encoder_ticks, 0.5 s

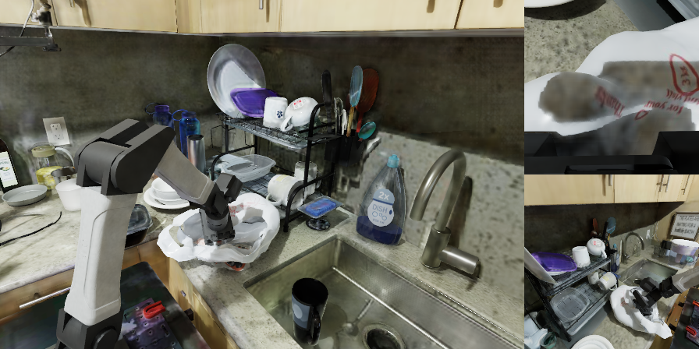R joints 20 111 61 -6 -24 -37, 386 184 16, 35 55 -75, 89 -46 8, 32. Camera -9 -403 553, 63 66 -41, 73 -68 3
2271,3307,2743,1979,1778,1623,32

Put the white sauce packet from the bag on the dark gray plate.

2271,3308,2744,1983,1777,1622,27
